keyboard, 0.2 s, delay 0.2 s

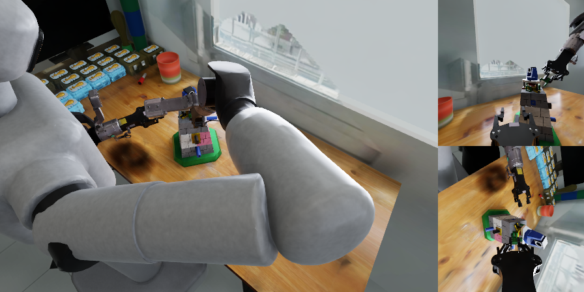R -82 501 520, -34 77 54, -13 -60 79, 14. L -224 578 620, 89 -9 44, 44 0 -90, 51. Camera 735, 0 78 62, 100 0 0

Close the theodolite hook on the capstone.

R> d1 f4 i7 j1 x6
